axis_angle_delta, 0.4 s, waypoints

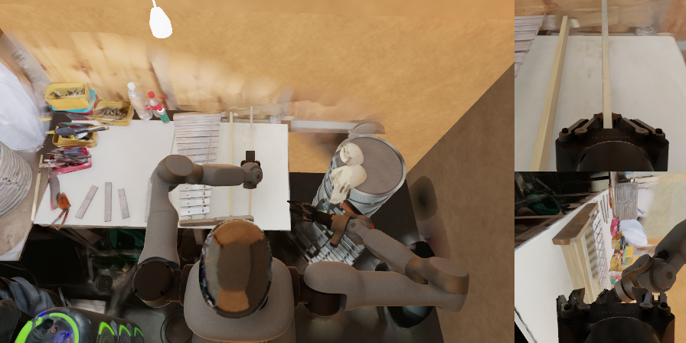R 369 -182 181, 43 87 -25, 9 23 97, 74. L 660 -7 47, 66 1 -75, 2 -100 0, 13. Camera -115 -30 1385, 47 -1 -88, 2 -100 2

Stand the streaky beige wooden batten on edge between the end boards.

right position: 0.0 0.0 0.0; rotation: -0.40 0.78 -0.48 0.1; gripper: 7.5
left position: 0.0 0.1 -1.7; rotation: -0.16 0.99 -0.05 0.9; gripper: 0.0
